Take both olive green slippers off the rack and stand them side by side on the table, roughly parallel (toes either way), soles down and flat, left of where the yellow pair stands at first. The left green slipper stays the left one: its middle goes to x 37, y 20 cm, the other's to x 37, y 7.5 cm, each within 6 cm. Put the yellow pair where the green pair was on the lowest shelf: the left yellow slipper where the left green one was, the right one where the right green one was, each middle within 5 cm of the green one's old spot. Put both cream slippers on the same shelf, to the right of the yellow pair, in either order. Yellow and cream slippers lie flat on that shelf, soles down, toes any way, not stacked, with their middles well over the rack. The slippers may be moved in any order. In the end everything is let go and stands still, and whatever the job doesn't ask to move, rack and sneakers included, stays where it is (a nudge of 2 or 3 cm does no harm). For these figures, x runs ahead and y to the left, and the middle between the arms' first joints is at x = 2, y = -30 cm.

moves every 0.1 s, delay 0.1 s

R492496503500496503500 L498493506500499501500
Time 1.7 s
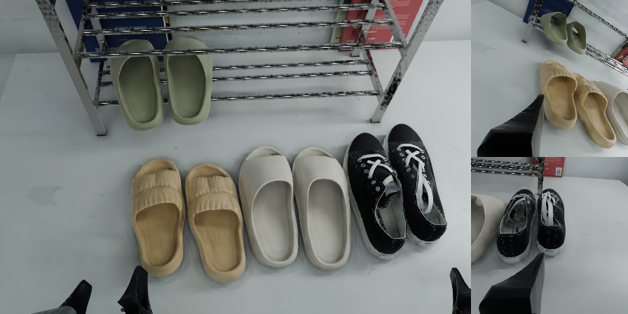C558 R603664299505540591600490499100 L455655295507528596589456507100

R484492506501493505500 L495485511499498502500
R469483511502487510500 L494471527500498504500
R459473515503483514500 L494458541501498506500
R449465520503482518500 L499456558503500507500
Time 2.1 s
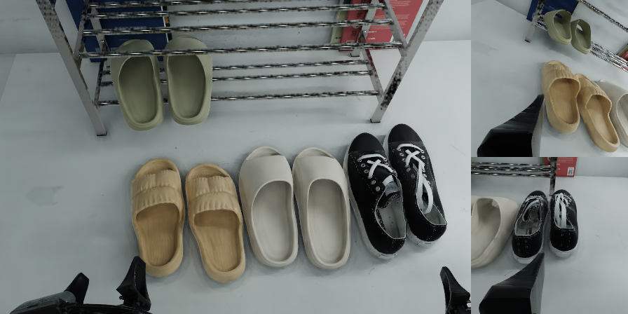C558 R596663300493541591600498509100 L453652300504533594590458511100

R444461523502482521500 L505460568503503508500
R441464527500485522500 L510469574504504508500
R441468530498489522500 L512475577504504508500
R445478530496493518500 L509482578503502509500
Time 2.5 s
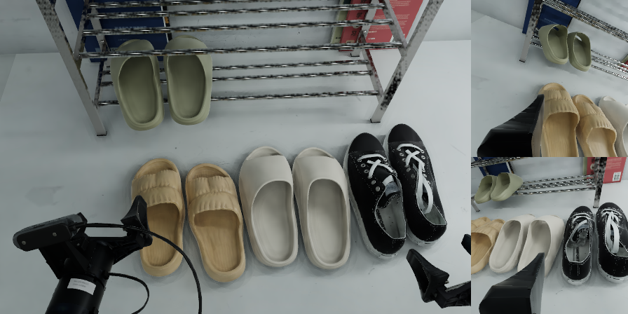C558 R578653307464538585593520530100 L454642321503535594594467509100

R461489524497500511500 L506487553502501506500
R460499525495503507500 L503490553502499507500
R459516525494508499500 L500498561499496508500
R455529524494511494500 L498502573497494512500
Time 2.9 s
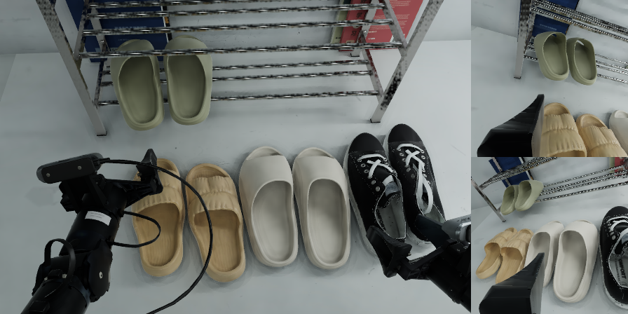C558 R561651314455539581588535532100 L455642342501538593597476509100

R462540514498514485500 L498514573494493513500
R469546504501514479500 L498525569492493513500
R482541496504512477500 L500532557491494511500
R491532492506511479500 L501534547490495510500
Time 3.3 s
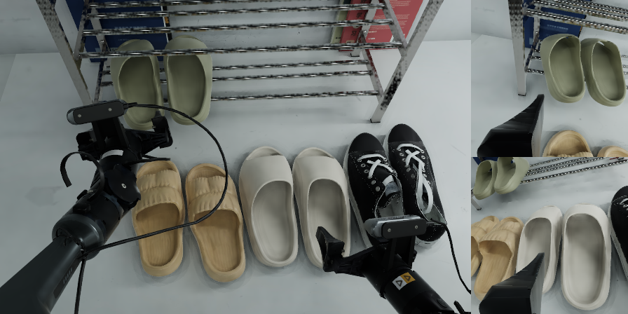C558 R548665317473549583596521519100 L454649365490545589598490516100

R497521492506508483500 L502527532492497508500
R500514493505505487500 L502521523494498506500
R501507497503503492500 L502510513498499503500
R500503499502501496500 L502502507
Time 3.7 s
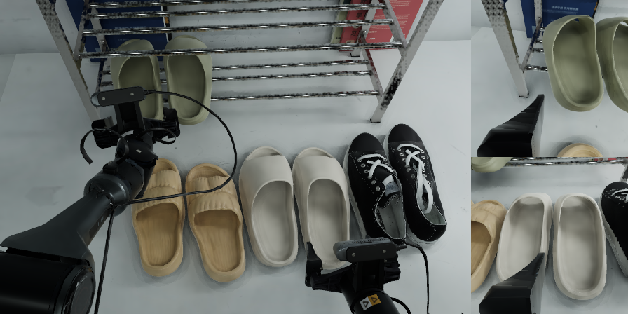C558 R546673314489547587599502511100 L454659375483553583598501520100

R499500501 L502497504
L502496504
L502496504
L502496503
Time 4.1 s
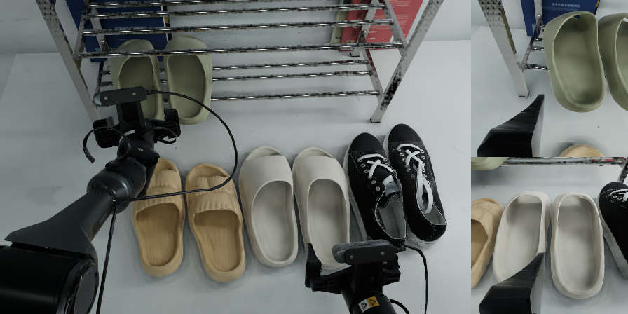C558 R547673314490547588599501511100 L454660376482553583598501520100

L502497503
L501498502
hold
hold
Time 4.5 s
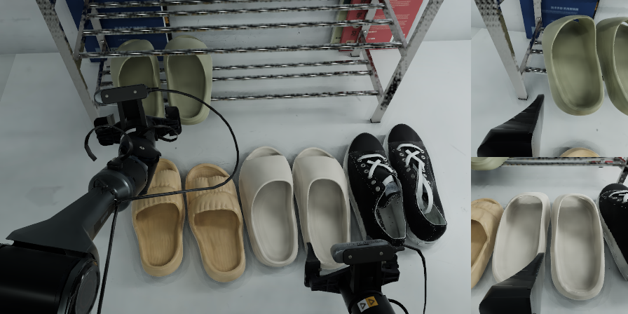C558 R546673314491546588599500511100 L454659377482552583598501520100

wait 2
R500512503500506500500 L497507510
R499524506501512500500 L494513521499499500500
R500531510500512501500 L493519526
R502532512500511502500 L492523525
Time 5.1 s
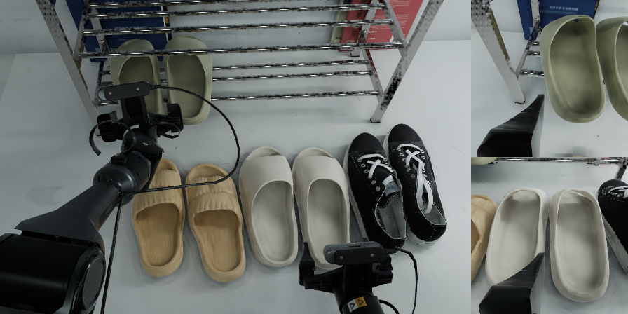C558 R546678316497546589600497505100 L454662381482552583598502520100

R503529512500507502500 L493523522
R502525513501504502500 L494522519
R501518511 L496517515
R500513510 L497513511
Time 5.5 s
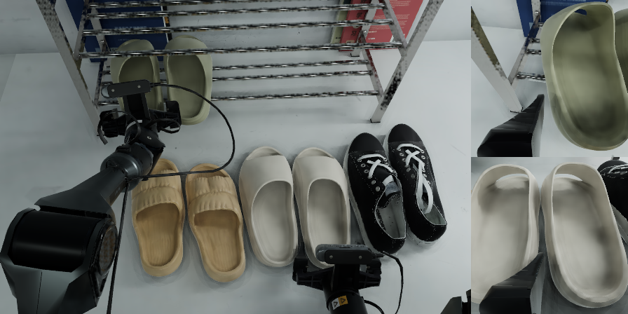C558 R546688319504546589600498497100 L452669388481553583598502521100

R500507507 L498507507
R500503505 L499505504
R500500503500500501460 L500502501499500499460
R501499501500500501460 L500501499499500499460
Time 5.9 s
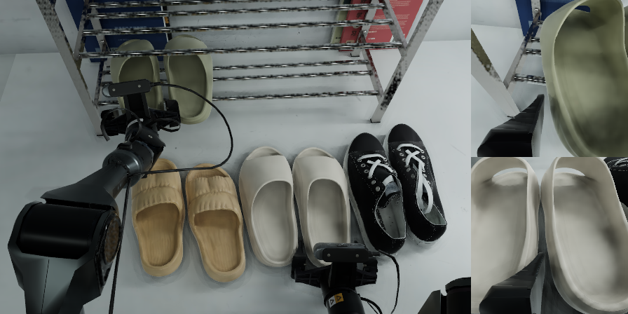C558 R546691321503546589600498497094 L451671391481552583598502521094

R501498501500500501460 L500501497499500499460
R501498500500500501460 L499500497499500499460
R501488501500500501460 L500497496499500499460
R501477502500500501460 L500494496
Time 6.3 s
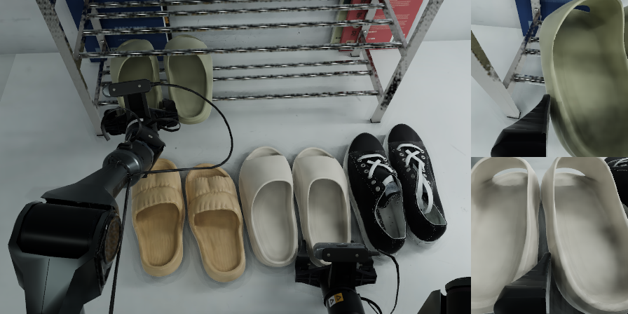C558 R546691321503546589600498497086 L451672391481552583598502521088

R504461505 L500489494
R508450508 L500485492
R514448513 L500483490
R518451517 L499483489
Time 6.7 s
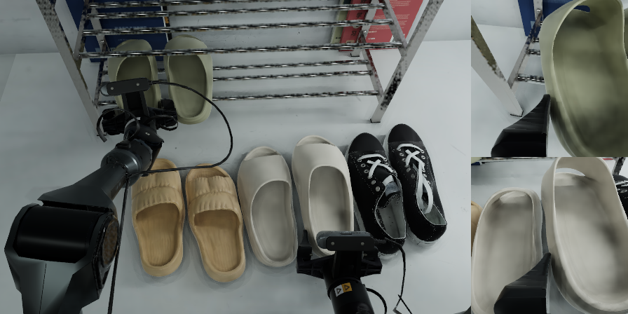C558 R546679322502545589600499498086 L451670390480553582597502522088

R517461516 L500485489
R513468514 L500487490
R507480508 L500491493
R503488504 L501494495
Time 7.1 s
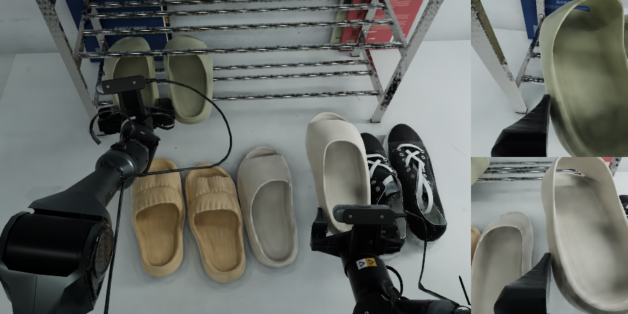C558 R551667327503546589600497498086 L451666387480553582597502522088

R501493502 L501495497
R500494502 L501496497
R500494502 L501495497
R500495501 L501495497
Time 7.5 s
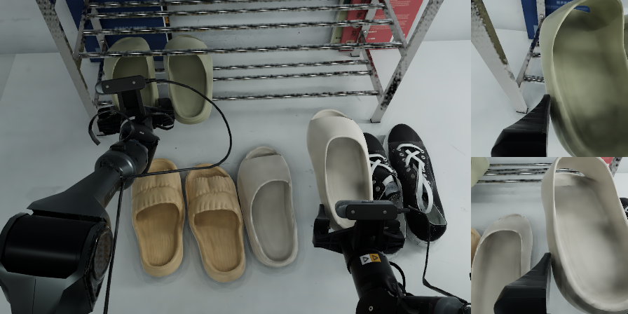C558 R551666328503546589600498498086 L451666387480553582597502522088

R500497500 L500496498
L499498498
L500499499
hold
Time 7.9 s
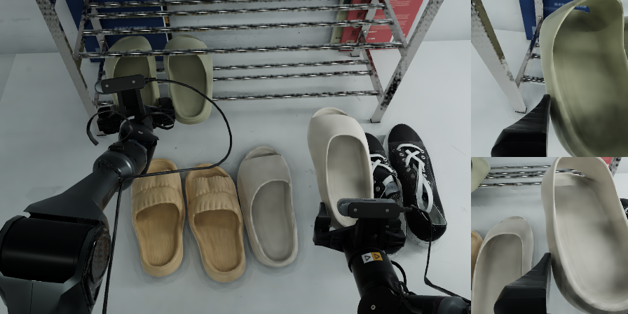C558 R551665328503546589600499498086 L451664386481553583598501521088

hold
hold
hold
hold
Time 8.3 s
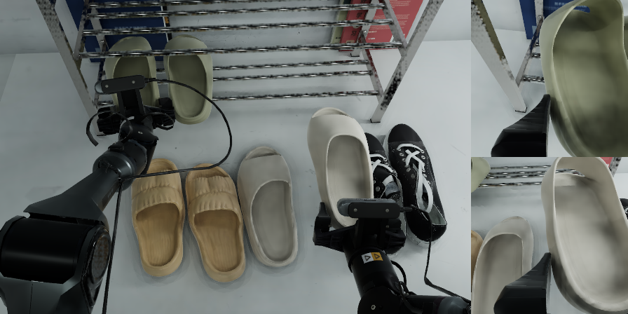C558 R551665328503546589600499498086 L451665386481553582598501521088

R501500506 L500500488500501500490
R502500513 L501501475
R503499523 L503501453500503499490
R503499530501498499490 L503501438501504500490
R504500539501496498490 L505500427502505500490
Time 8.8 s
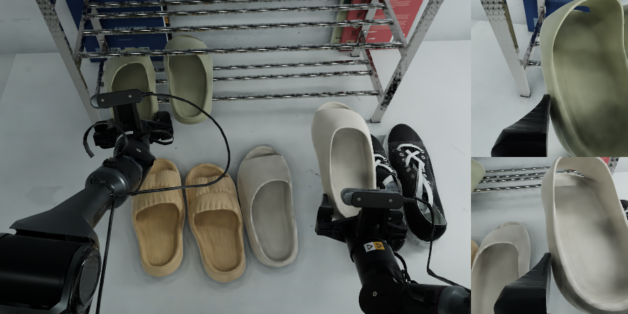C558 R553664333504546589600501495086 L451665375484555582598501519088

R504503545501496498490 L505499424503505501490
R504504549501495498490 L500499427503505501490
R504503551501496498490 L494499430504505501490
R505503551500496499490 L479502446504504500490
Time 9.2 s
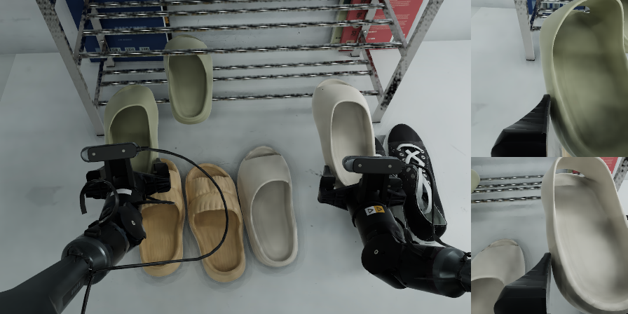C558 R555664348502545589600501498086 L453666348489556582599501512088

R505503551500496499490 L466505460504504500490
R505504551500496499490 L456507476504503500490
R502504533500497499490 L469505487503504500490
R501504533500497499490 L466506490503505499490
